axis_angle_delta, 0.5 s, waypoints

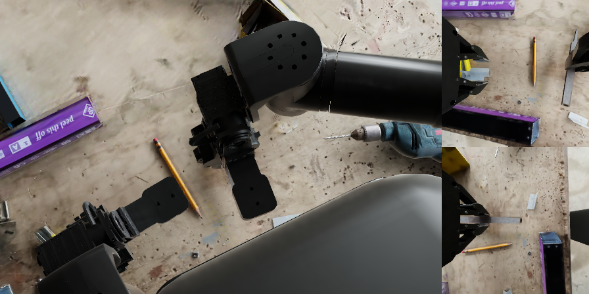R 294 -49 42, -10 1 -100, 6 100 1, 17. L 247 162 51, 6 1 -100, -99 -11 -6, 46. Camera 162 20 898, 17 -8 -98, -41 -91 0

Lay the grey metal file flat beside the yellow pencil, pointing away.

right position: 1.0 0.5 -1.0; rotation: -0.10 -0.12 0.99 4.5; gripper: 0.0
left position: 0.0 0.0 0.0; rotation: -0.08 0.99 0.10 0.1; gripper: 4.6
